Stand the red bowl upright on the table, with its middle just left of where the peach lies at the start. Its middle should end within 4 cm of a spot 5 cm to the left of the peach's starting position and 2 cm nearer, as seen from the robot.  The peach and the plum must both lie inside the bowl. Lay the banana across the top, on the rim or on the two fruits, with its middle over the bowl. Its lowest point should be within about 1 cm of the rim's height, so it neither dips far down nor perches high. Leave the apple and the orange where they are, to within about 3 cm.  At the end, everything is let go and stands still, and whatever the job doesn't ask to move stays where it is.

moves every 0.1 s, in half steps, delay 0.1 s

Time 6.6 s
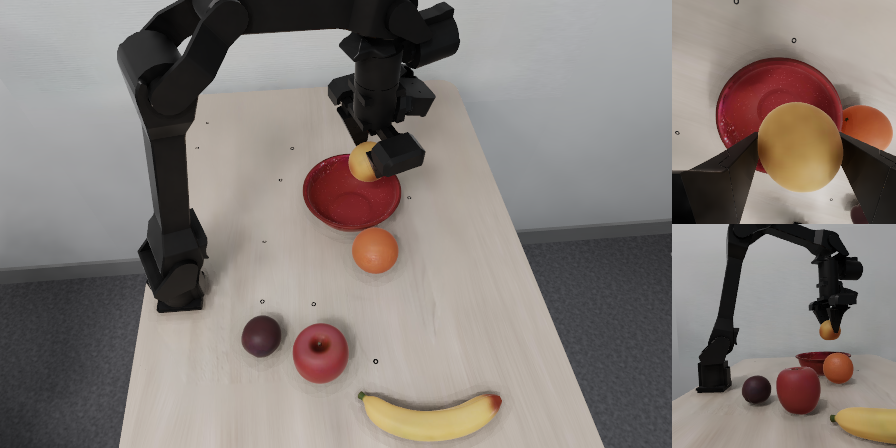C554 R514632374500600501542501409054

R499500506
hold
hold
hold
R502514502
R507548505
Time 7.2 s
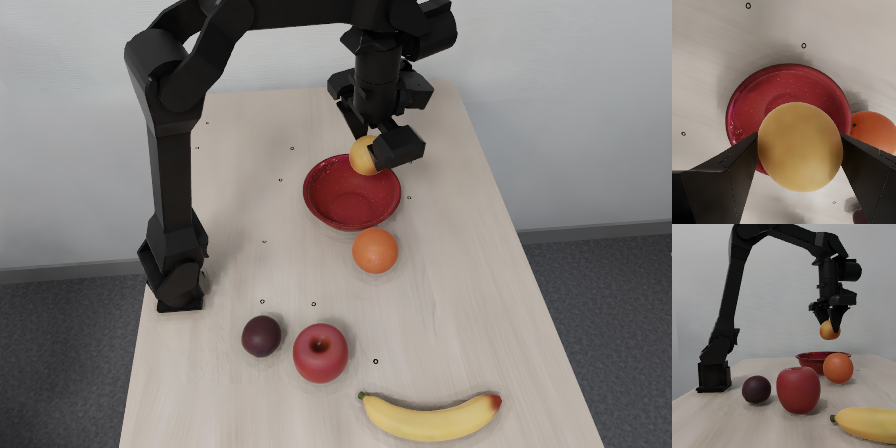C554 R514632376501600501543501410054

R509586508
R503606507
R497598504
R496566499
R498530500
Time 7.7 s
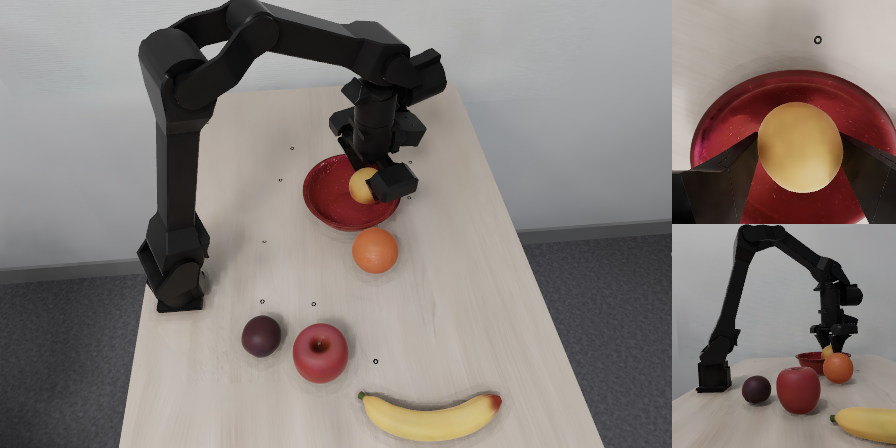C554 R514652377500600501543501410054

R502506500
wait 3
R500504500
R500508500
R498506500500500500518
R500502500500500500518
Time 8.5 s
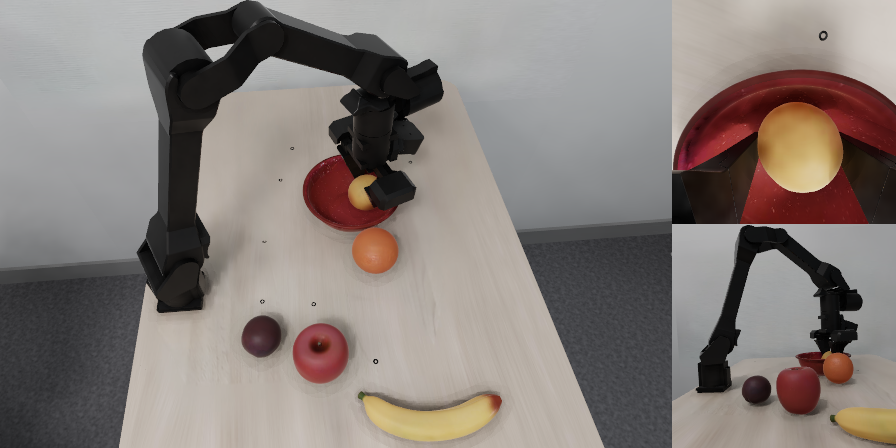C554 R514655377500600501543501410057

R498488500500500502511
R498474500
R498470500
R500474500
R500474500
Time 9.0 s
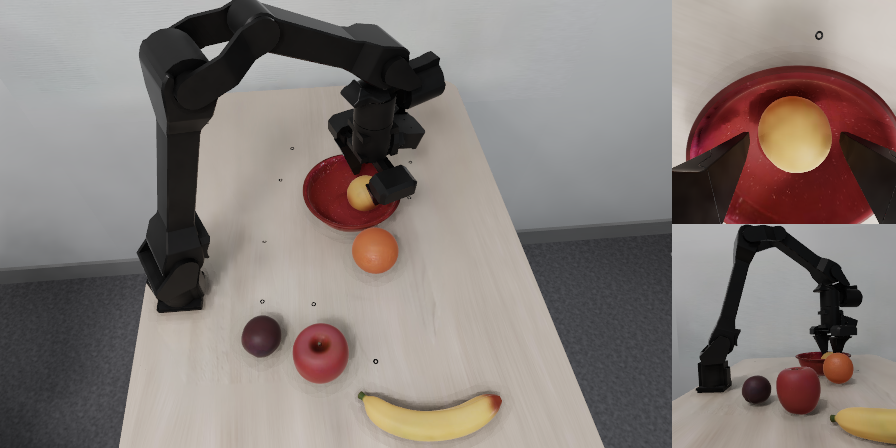C554 R514651377500600500543501410071

R500470500
R500468500
R498470500
R498470500
R500468500
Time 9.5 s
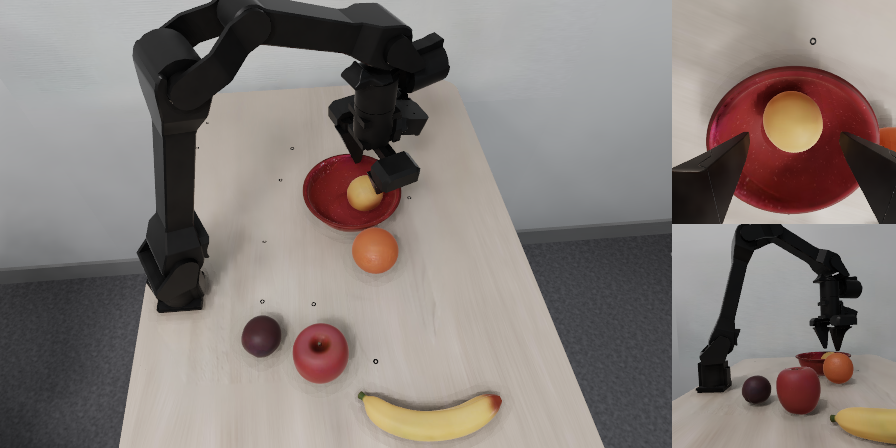C554 R514644377500600501543501410071

R498468500
R498472500
R500484500
R500494500
hold
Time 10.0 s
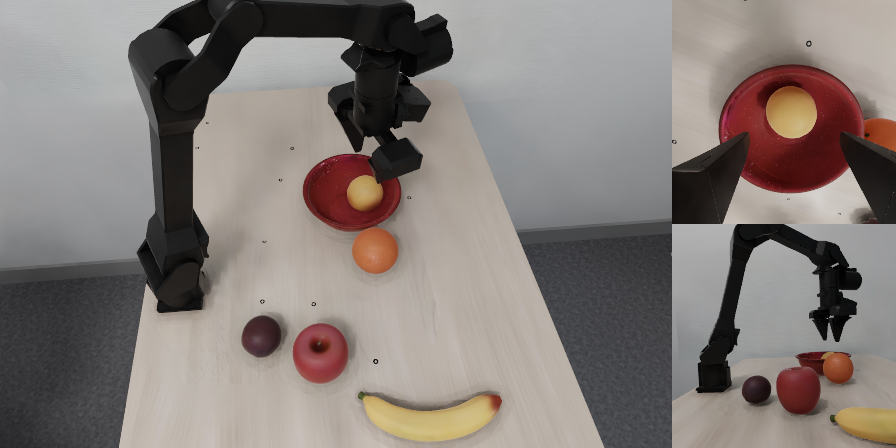C554 R514638377500600501543501410071

hold
R501498492500502498500
R503498472500508498500
R502496441500516500500
R500496413500524500500
R491496393500530500500
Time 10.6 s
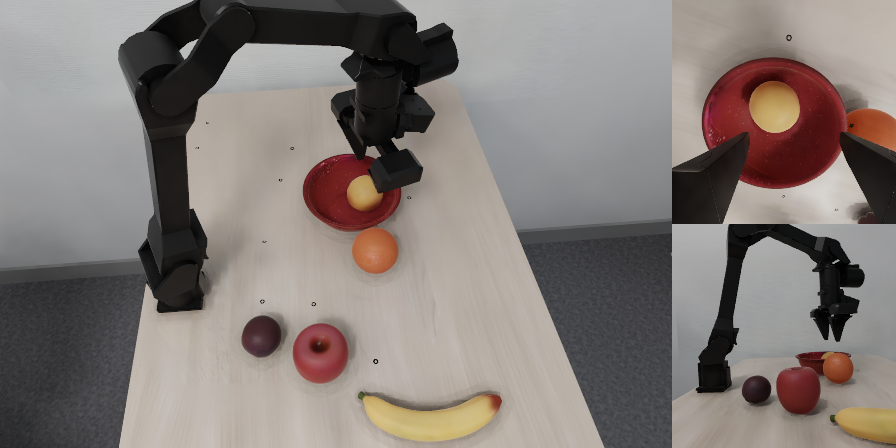C554 R514637369501600501536501407071

R480498377500536500500
R467500369500540500500
R453504368500542500500
R438510374500544500500
R426514384500546500500
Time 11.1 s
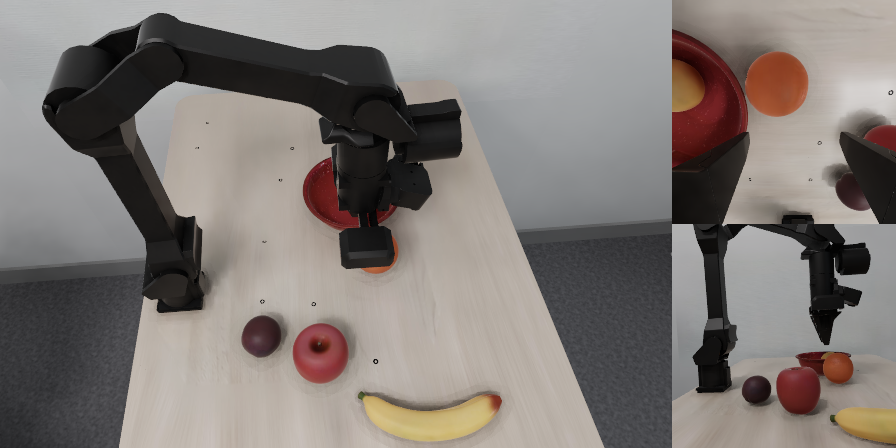C554 R506637339501600501503501400071

R416520397500546502500
R413522416500544500500
R414524435500542500500
R419526450500538500500
R427526464500534500500
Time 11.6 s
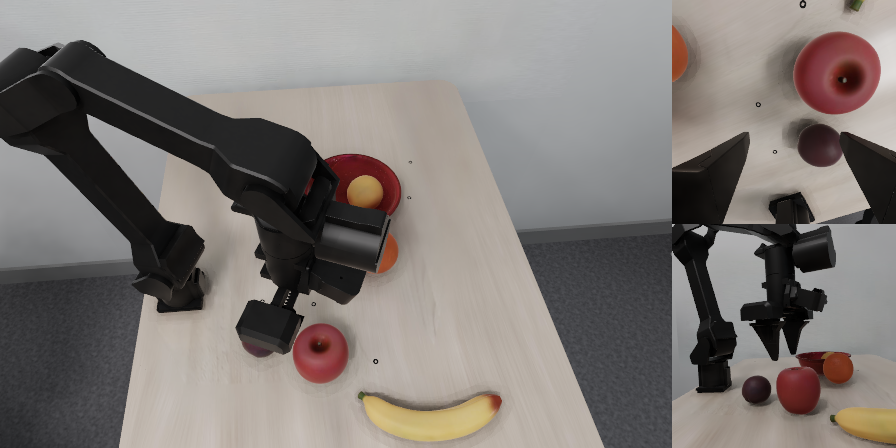C554 R486641317501600500465501406071

R441522476500528500500
R458516487500520500500
R475510492500510500500
R490504496
hold
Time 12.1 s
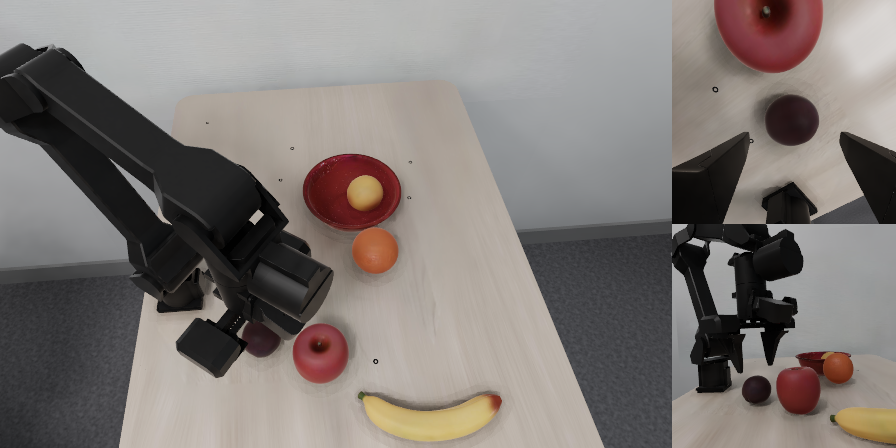C554 R475645313501600500448501414071

hold
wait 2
R500512502
R502522502
R502528500
R502530500
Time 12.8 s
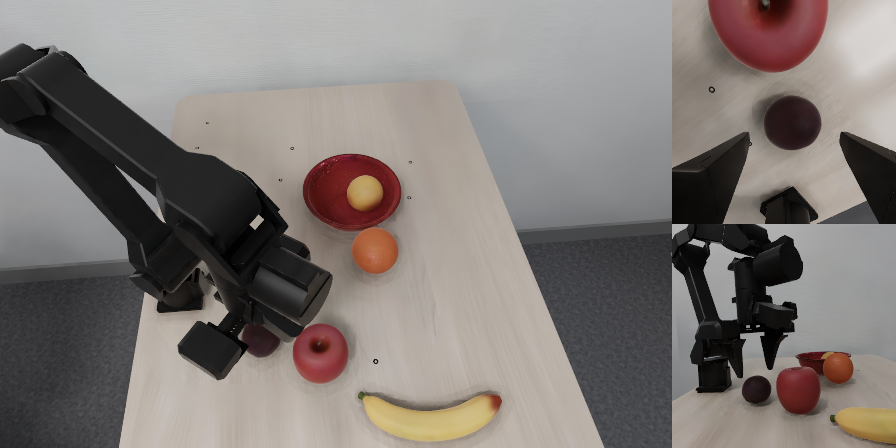C554 R475648313502600500449501414071

R500530500
R500530500
R500530498
R500522500
R500512500500500500494
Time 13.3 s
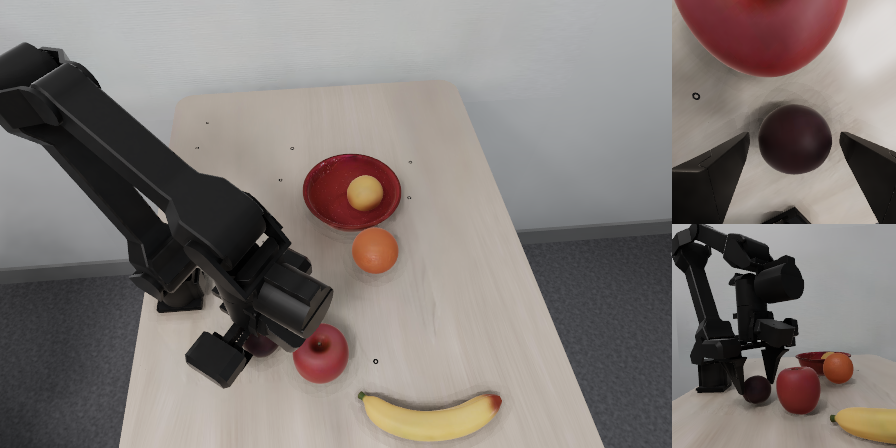C554 R475655313502600500449501414071

R502508500500502500494
R500506500500500500489
R500504500500500500489
R500500500500500500489
R498496500500500502489
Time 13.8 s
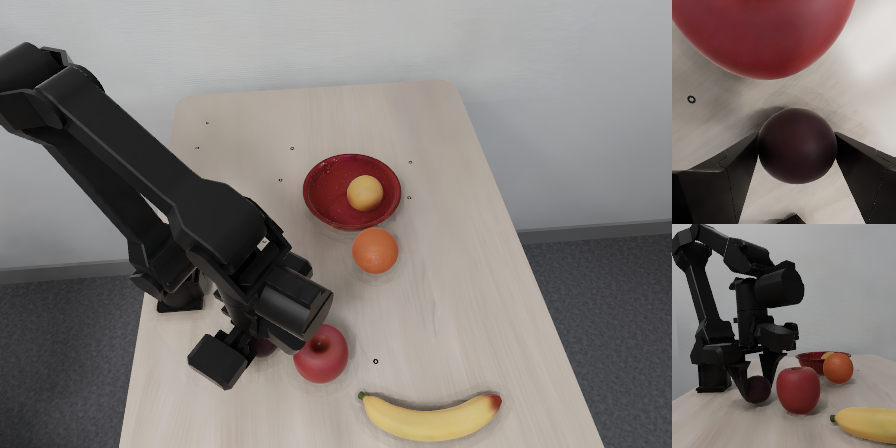C554 R475657313502600500448501414055

R498486500500500500494
R500474500500500500489
R500470500500500500494
R498470500500500500494
R500470500500500500494
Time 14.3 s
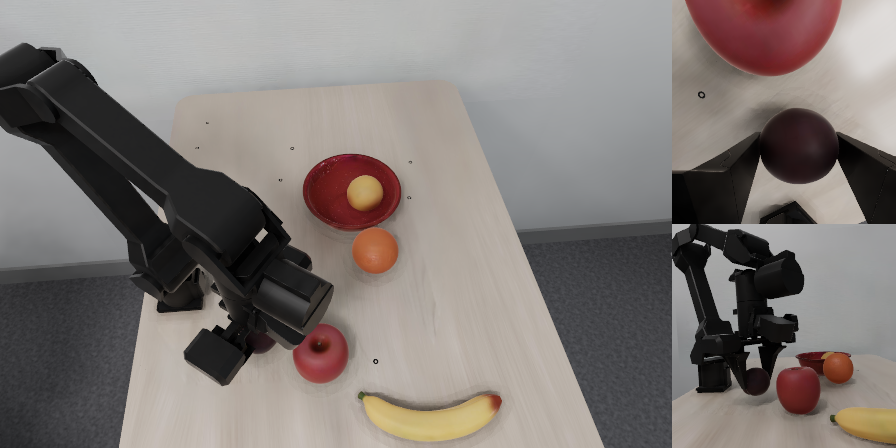C554 R475652313502600500448501414052

R500468500498500500505
R500468500
R500482500
R500494500
hold
